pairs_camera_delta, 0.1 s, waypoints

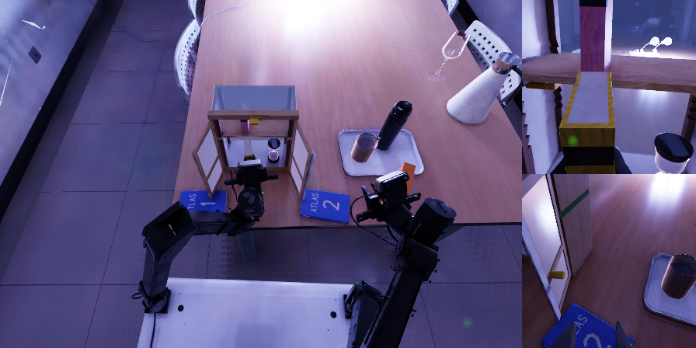R 287 37 752, -32 -58 75, 94 -31 16, 23. L -37 -50 927, -11 -89 43, 99 -11 3, 22. Camera 962, -2 -51 -86

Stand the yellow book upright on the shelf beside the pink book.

R: position x=+0 y=+0 z=+0 rotation rx=+0.2 ry=-0.1 rz=+0.1 grip=+1 | L: position x=+30 y=-35 z=-59 rotation rx=+2.9 ry=+2.9 rz=+6.6 grip=-22
